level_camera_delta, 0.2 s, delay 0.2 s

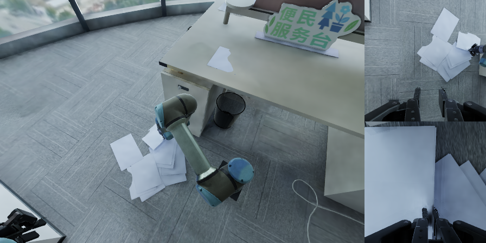R -170 1306 628, 1 100 0, 73 -1 -68, 9. L -397 511 -27, 12 97 23, 45 -26 85, 29. Camera 1365, 0 85 52, 100 0 0

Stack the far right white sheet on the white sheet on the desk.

R494475503500500500491 L500500500500500500501
